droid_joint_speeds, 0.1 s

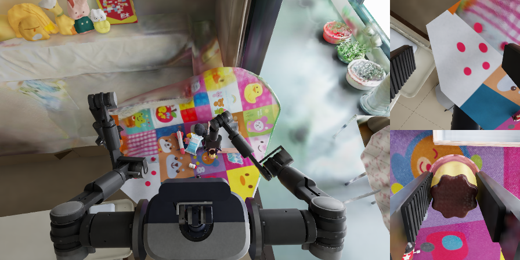R joints -50 96 54 -60 18 97 34, 492 -90 79, 0 0 -100, 0 -100 0, 38. L joints -130 -104 90 -102 24 145 -33, 457 430 312, -6 6 -100, 67 -73 -8, 74. Camera -98 -9 1417, 49 1 -87, -1 -100 -2

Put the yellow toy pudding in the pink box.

[0.05, -0.01, 0.00, -0.12, 0.04, 0.15, 0.03, 1.00, 0.00, 0.00, 0.00, 0.00, 0.00, 0.00, 0.00, 0.01]
